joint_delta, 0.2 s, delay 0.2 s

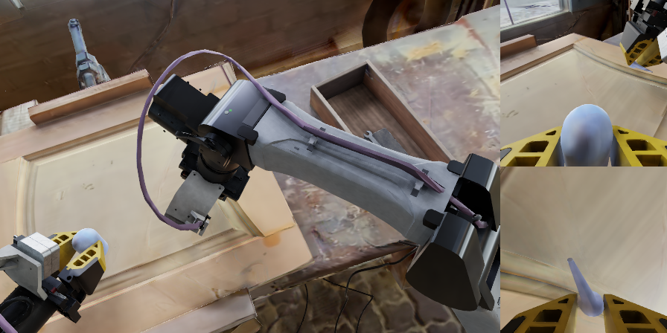R joints 38 127 122 -66 -2 -97, 397 -113 138, 24 23 -94, 66 68 33, 17. L joints -45 97 49 34 2 0, 343 77 180, 66 -71 -24, -73 -68 1, 28. Camera 102 -116 703, 46 -11 -88, -33 -94 -6

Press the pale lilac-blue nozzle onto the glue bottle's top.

R459373369561345639483 L443567577476540514472
